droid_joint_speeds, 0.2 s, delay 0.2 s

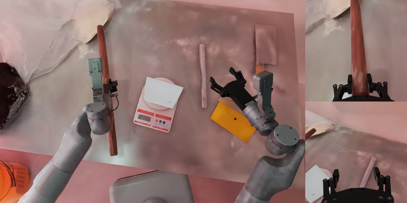R joints -4 9 34 -125 -3 49 51, 465 -326 210, 92 25 -29, 26 -97 -1, 70. L joints -42 19 52 -92 -85 39 66, 578 78 79, 73 -3 -68, -4 -100 0, 29. Camera 230 -39 877, 28 -6 -96, -20 -98 0

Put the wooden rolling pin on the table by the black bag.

[0.00, 0.00, 0.00, 0.00, 0.00, 0.00, 0.00, 0.00, -0.05, 0.66, -0.01, -0.08, 0.19, 0.20, -1.06, 1.00]
